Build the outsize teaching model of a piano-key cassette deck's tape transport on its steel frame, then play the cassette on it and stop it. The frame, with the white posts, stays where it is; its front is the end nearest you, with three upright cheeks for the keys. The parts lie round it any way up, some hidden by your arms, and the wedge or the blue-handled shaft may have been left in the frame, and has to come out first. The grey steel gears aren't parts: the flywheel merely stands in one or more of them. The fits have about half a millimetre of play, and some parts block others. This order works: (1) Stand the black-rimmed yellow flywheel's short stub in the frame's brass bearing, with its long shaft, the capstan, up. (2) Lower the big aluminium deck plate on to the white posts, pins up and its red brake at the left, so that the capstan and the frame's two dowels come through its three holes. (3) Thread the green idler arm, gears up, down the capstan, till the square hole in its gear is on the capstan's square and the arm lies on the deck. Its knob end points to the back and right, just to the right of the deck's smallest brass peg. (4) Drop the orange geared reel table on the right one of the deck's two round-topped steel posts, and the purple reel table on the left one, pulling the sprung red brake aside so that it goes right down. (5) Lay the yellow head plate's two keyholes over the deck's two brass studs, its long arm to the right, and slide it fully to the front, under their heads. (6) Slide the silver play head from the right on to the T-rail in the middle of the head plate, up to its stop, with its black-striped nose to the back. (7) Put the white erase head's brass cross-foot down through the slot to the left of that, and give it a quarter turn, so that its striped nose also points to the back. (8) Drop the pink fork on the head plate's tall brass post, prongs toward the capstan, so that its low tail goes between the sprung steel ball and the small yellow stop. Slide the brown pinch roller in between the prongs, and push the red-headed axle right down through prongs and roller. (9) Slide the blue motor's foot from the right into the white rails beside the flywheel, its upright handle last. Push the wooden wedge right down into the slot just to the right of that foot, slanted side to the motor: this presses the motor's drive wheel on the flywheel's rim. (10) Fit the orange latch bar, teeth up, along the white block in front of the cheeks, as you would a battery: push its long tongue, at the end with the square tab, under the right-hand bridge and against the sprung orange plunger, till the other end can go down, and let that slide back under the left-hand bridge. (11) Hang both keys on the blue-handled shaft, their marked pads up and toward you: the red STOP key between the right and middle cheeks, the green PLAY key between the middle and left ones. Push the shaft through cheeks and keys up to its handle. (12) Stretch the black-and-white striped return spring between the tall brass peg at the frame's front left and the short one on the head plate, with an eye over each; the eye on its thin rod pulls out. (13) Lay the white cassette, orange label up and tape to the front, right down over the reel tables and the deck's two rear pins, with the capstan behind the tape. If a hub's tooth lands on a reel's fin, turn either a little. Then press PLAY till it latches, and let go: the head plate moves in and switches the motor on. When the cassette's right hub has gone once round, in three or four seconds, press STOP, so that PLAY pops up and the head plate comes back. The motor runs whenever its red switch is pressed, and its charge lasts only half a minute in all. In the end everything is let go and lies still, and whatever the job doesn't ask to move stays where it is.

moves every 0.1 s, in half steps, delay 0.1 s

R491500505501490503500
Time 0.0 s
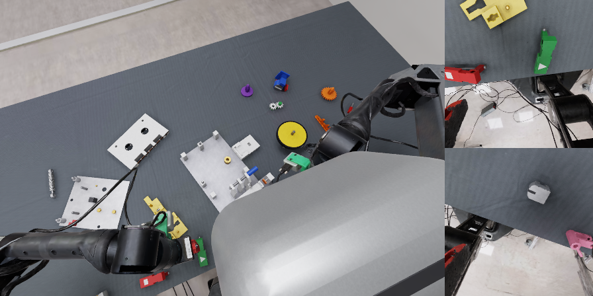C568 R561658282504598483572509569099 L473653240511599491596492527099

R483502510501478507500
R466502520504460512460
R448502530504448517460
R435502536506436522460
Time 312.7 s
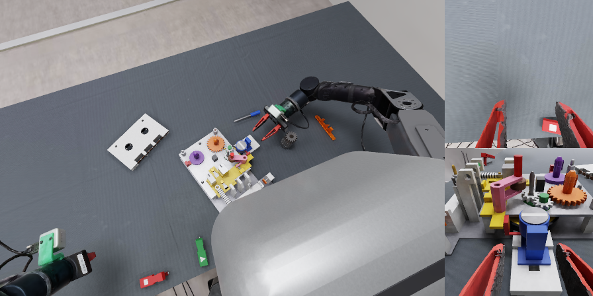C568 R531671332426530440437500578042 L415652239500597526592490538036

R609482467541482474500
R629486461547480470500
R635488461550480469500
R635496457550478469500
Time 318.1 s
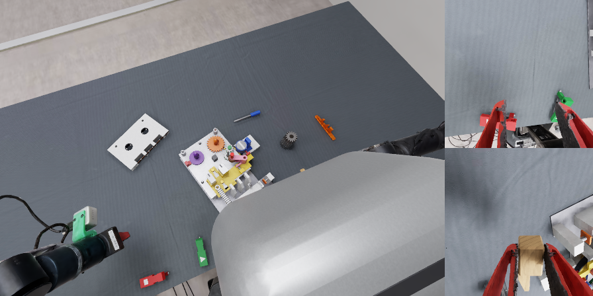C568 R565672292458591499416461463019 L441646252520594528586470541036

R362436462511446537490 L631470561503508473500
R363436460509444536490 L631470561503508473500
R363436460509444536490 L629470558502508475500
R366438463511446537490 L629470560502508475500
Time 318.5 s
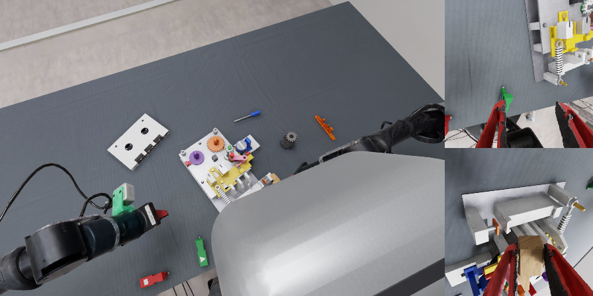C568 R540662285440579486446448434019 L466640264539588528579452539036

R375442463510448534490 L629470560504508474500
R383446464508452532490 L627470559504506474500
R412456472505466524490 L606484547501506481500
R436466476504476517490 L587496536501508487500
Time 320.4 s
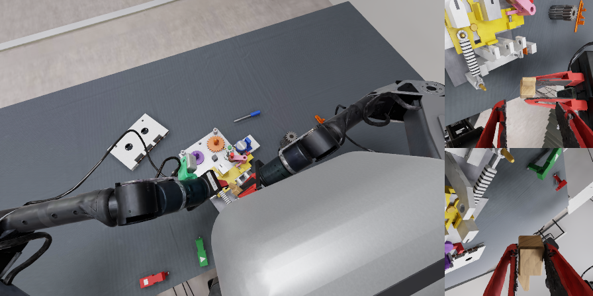C568 R512649278431563465492445417019 L500637281558576528568435535034

L525532508496500498494
L527532509
L526528506
L524526506
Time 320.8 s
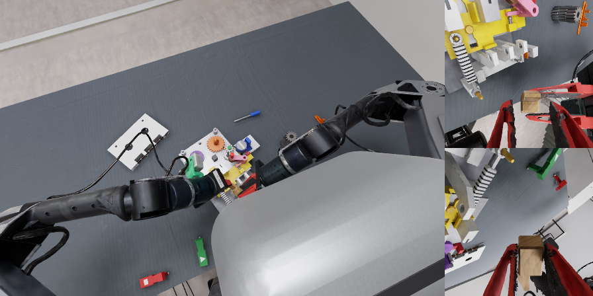C568 R512649278431563465492445417019 L504643283558576528567435536027

L517520505
L514516504
L506508500
L503502499
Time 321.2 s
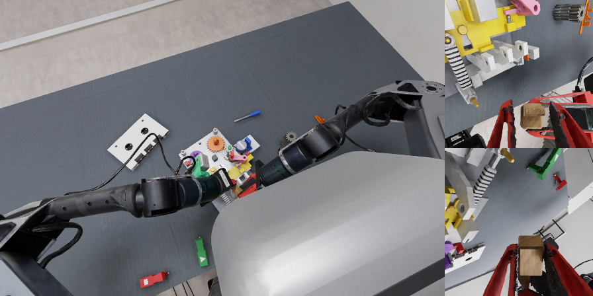C568 R512649278431563465492445417019 L507647284559576528567435535027

L501500498500500500473
L501500498500500500473
L501500498500500500487
L500500500500500500487
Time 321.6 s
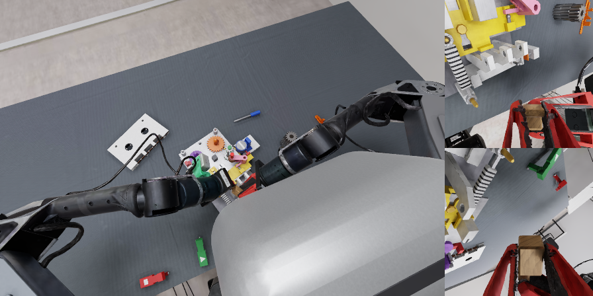C568 R512649278431563465492445417019 L507647284559576528567435536013

L500500500500500500487
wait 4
R500500500501500498514
R500500500500500500512
R500498500500500500510
hold
hold
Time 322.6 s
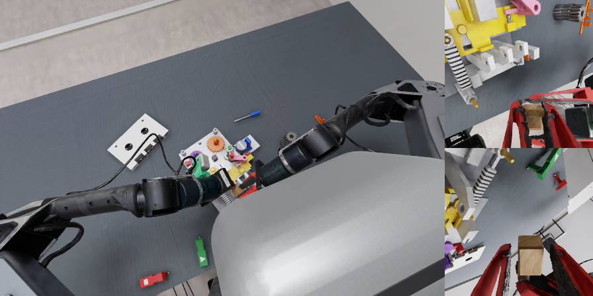C568 R512649278431563465492445417029 L507647284559576528567435536013

hold
R510490506
R521480511
R535468521
R544460529
R543462531
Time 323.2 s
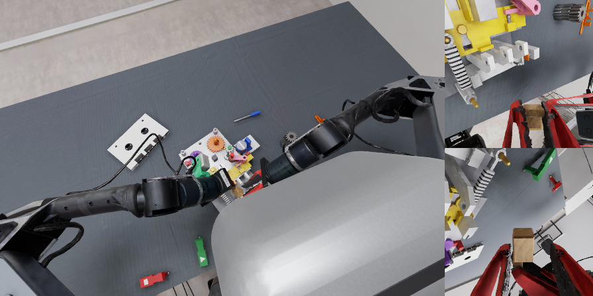C568 R516645279431563463493444417029 L507647284559576528567435536013

R538466533
R521480522
R509490515
R502498505
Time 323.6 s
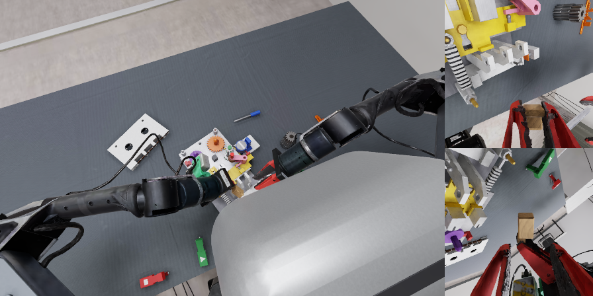C568 R522640283431563465492445417029 L507647284559576528567435536013

hold
hold
R495494502507502509500 L490494504490492498490
R491492505517504516500 L482490508482484497490
R488490508527508524507 L464476520466468494490
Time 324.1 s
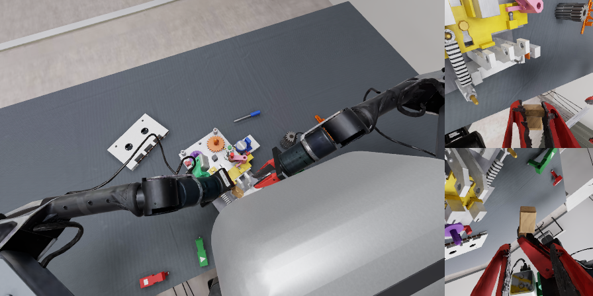C568 R521639284428562468494449414029 L507646284559577526566436540013

R484490506533508529507 L450468527452458491490
R484490506537510531500 L436460538446448488490
R484492506537510531500 L431458541440442488490
R483492504538510533500 L435460536444446489490
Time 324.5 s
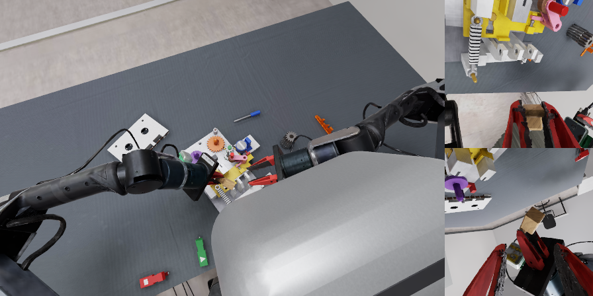C568 R516634287414549488497473404036 L498641288558580515544454577013

R481494503537512535500 L440464534450452490490
R480496500539512536500 L458474524464464492490
R477496497539510536500 L468482519476474496490
R472502495530508528500 L484490508487488499490
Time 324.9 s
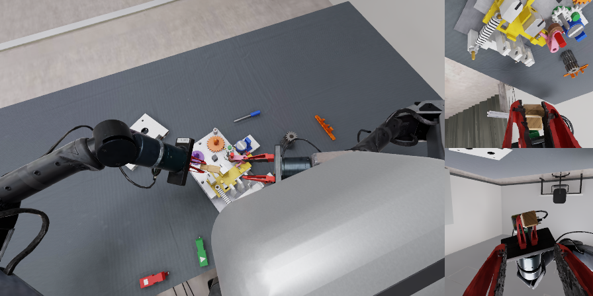C568 R512629290403524509492504400036 L489635293560580506517480597013

R466510499519506521500 L491496505496496498490
R461512501509504510500
R458516502
R470508498
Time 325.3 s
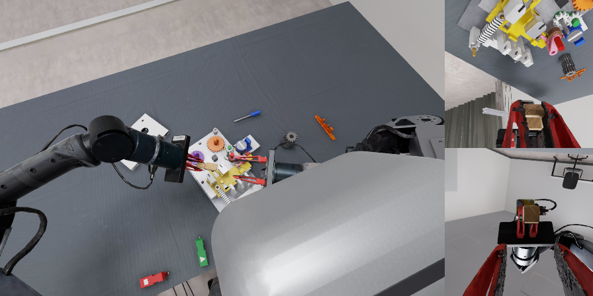C568 R506629291402510515487516402036 L488634293560580505513483598013

R485504500
R495502502
R498504506
R498504506
